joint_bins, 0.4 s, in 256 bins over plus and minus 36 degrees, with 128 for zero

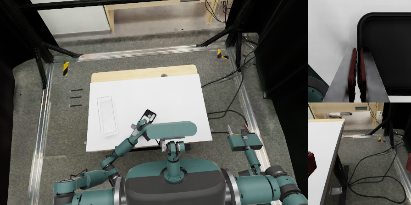R joints 101 -92 77 125 -30 -26 -156, 315 -420 171, 92 0 -39, -1 -100 -3, 86. L joints -146 -108 147 -92 12 117 -108, 366 151 55, 10 15 -98, 81 -59 0, 2. Camera 32 56 1288, 39 -1 -92, -8 -100 -2

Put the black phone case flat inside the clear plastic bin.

128 128 128 128 128 128 128 255 128 119 123 120 137 141 137 0
